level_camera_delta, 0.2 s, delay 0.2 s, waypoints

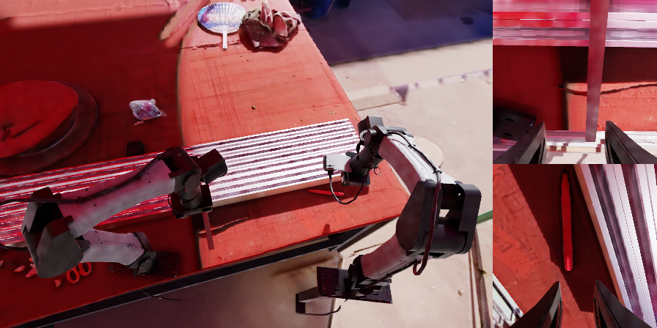R 334 741 374, -11 99 3, 12 -2 99, 29. L -132 711 253, -3 100 -4, 97 4 25, 48. Camera 839, 2 87 50, 100 -2 0

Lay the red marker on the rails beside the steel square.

R494516494496501503499 L497480502503499498501
